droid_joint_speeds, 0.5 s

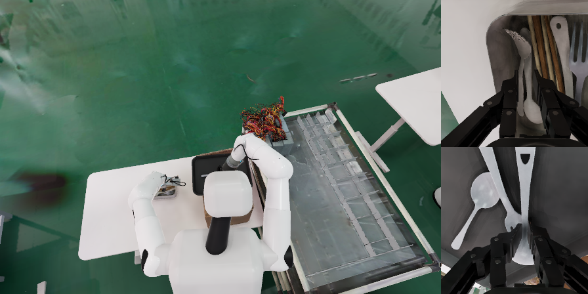R joints 133 -83 -128 50 -38 -69 163, 447 -28 310, -1 27 -96, -71 -67 -19, 7. L joints -95 66 125 -35 79 35 -20, 551 363 40, 31 11 -94, -95 1 -31, 17. Camera -107 -27 1581, 52 0 -85, -3 -100 -2

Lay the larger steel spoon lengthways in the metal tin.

[0.15, 0.24, 0.11, 0.23, 0.02, 0.04, -0.21, 1.00, -0.36, -0.21, -0.26, 0.01, -0.40, 0.56, 0.27, 0.82]
